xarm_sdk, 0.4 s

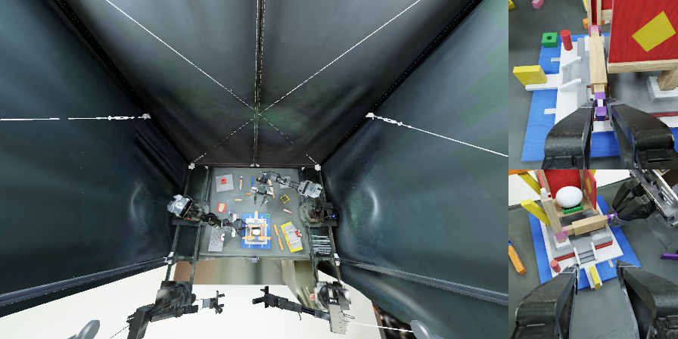R 42 -27 185, -84 26 -48, 30 96 -1, 34. L -98 59 79, -2 -87 -49, -100 2 0, 9. Camera -180 15 1234, 43 -1 -90, 1 -100 1
right.set_servo_cartesian([42.1, -26.5, 185.2, -179.1, -61.4, 162.0])
right.set_gripper_position(450)
left.set_servo_cartesian([-97.9, 58.7, 78.5, -180.0, -60.9, -91.1])
left.set_gripper_position(121)

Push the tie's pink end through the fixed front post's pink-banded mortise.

right.set_gripper_position(462)
left.set_servo_cartesian([-98.0, 48.3, 77.6, -180.1, -60.8, -90.8])
left.set_gripper_position(0)
